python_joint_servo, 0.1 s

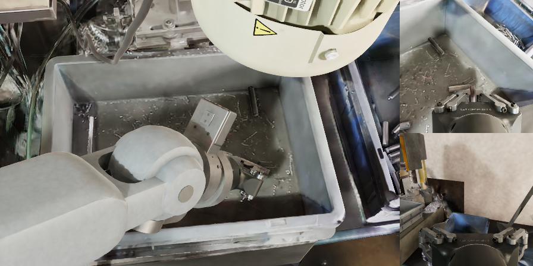R joints -131 51 121 121 65 -34 -55, 304 -452 290, 88 38 -28, 39 -92 0, 102. L joints 128 31 -72 -119 -117 27 -12, 447 98 34, 34 -48 -81, -60 -77 21, 10. Camera 159 194 730, 46 -1 -89, -2 -100 0
right.servo_j([-2.288, 0.882, 2.107, 2.105, 1.136, -0.600, -0.959])
right.gripper.move(0.102)
left.servo_j([2.238, 0.539, -1.262, -2.081, -2.049, 0.472, -0.207])
left.gripper.move(0.010)

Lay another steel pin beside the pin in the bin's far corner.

left.servo_j([2.246, 0.602, -1.289, -2.071, -2.188, 0.411, -0.370])
left.gripper.move(0.000)
